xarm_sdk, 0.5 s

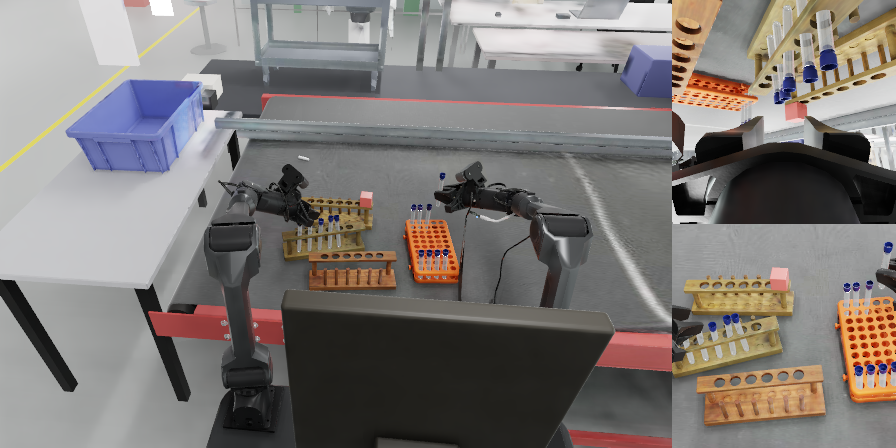R 505 -187 190, 67 67 -33, -71 70 -1, 11. L 441 181 180, 50 -65 -58, 81 59 4, 36. Camera -548 135 927, 78 -2 -63, -2 -100 0
right.set_servo_cartesian([505.3, -187.0, 190.0, -177.6, 70.8, -132.3])
right.set_gripper_position(115)
left.set_servo_cartesian([440.8, 180.9, 179.6, 175.7, 54.4, 122.4])
left.set_gripper_position(374)

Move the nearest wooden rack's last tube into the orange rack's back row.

right.set_servo_cartesian([530.9, -214.6, 148.7, -181.8, 71.3, -137.2])
right.set_gripper_position(45)
left.set_servo_cartesian([443.3, 241.2, 143.4, 179.7, 54.8, 128.4])
left.set_gripper_position(379)
